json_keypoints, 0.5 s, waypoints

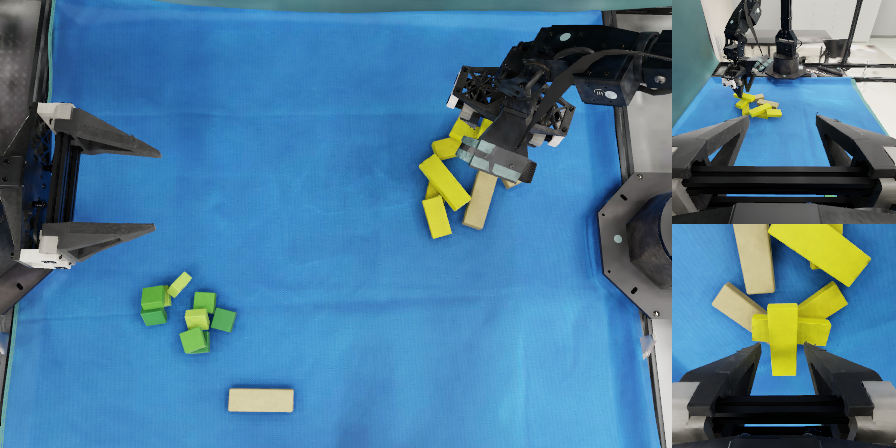R 160 -226 55, 1 0 -100, 37 93 0, 42. L 0 181 278, 0 -99 -10, -100 -1 1, 68. Camera -158 8 801, 23 -2 -97, 0 -100 2
{"right": {"points": [158.1, -225.5, 175.5, 148.2, -254.6, 55.4, 170.9, -197.1, 55.5]}, "left": {"points": [-0.6, 300.5, 290.3, -43.9, 180.9, 278.5, 43.7, 181.4, 277.5]}}

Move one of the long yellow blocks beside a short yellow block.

{"right": {"points": [158.6, -224.9, 164.9, 149.5, -253.8, 44.9, 171.6, -197.1, 45.0]}, "left": {"points": [-0.6, 300.5, 290.2, -43.9, 180.9, 278.6, 43.7, 181.4, 277.6]}}
